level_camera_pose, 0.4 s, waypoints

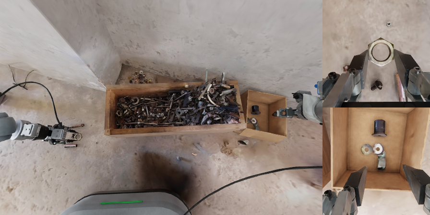R 530 648 149, 10 98 15, 99 -9 -7, 51. L -428 770 63, 43 90 -3, -6 -1 -100, 34. Camera 868, 0 96 27, 100 0 0
R633662287510598515599491493051 L393692266543590497494499400034

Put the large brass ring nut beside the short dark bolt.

R633662287510598515599491494052 L392710266542591497495499400027
